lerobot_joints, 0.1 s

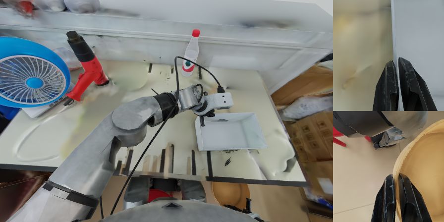R joints 47 -9 -31 2 -50 -47 53, -26 -229 -59, 21 29 -93, 95 -30 12, 4. L joints -89 -3 -85 50 -57 26 -33, 294 -191 79, 3 -68 -73, -100 2 -5, 3. Camera 101 12 473, 47 -5 -88, -3 -100 4
{"right_j1.pos": 46.8, "right_j2.pos": -8.7, "right_j3.pos": -30.7, "right_j4.pos": 2.3, "right_j5.pos": -49.6, "right_j6.pos": -47.2, "right_j7.pos": 52.7, "right_grip.pos": 5, "left_j1.pos": -88.6, "left_j2.pos": -3.3, "left_j3.pos": -85.2, "left_j4.pos": 50.4, "left_j5.pos": -57.3, "left_j6.pos": 25.5, "left_j7.pos": -33.2, "left_grip.pos": 3}

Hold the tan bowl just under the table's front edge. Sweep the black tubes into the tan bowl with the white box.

{"right_j1.pos": 46.8, "right_j2.pos": -8.7, "right_j3.pos": -30.7, "right_j4.pos": 2.3, "right_j5.pos": -49.6, "right_j6.pos": -47.2, "right_j7.pos": 52.7, "right_grip.pos": 2, "left_j1.pos": -88.7, "left_j2.pos": -3.9, "left_j3.pos": -86.3, "left_j4.pos": 50.9, "left_j5.pos": -56.6, "left_j6.pos": 25.6, "left_j7.pos": -33.9, "left_grip.pos": 0}
